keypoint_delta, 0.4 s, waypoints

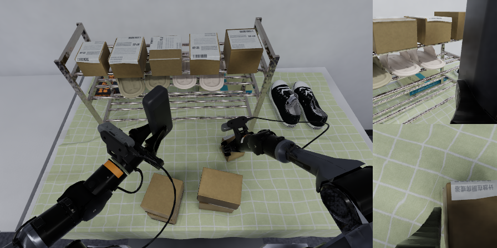R 163 688 387, -17 88 44, 94 1 35, 82. L -85 412 281, 61 1 79, 79 0 -61, 24. Camera 749, -3 82 58, 100 3 0

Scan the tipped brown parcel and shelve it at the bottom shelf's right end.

R486495534524528420533527424 L500500500481500514519500485
